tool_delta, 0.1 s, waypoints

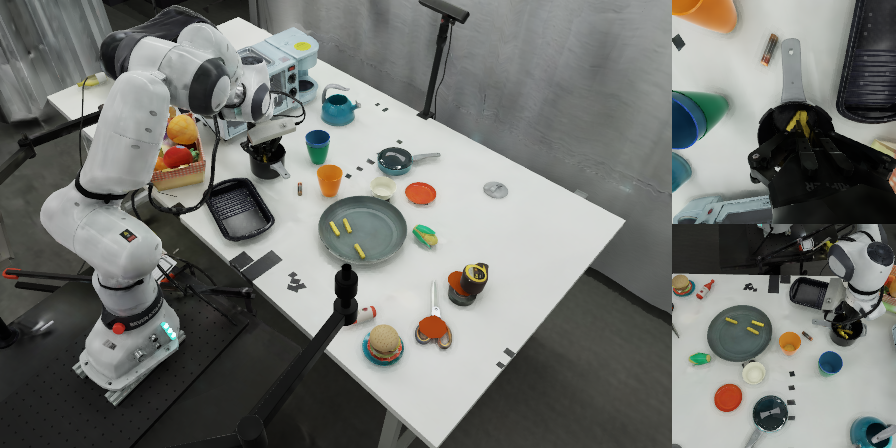R -225 1054 1244, 0 100 0, -87 0 -49, 11. Camera 1110, 0 74 68, 100 0 0

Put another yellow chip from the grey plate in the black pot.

R501501499500500500492
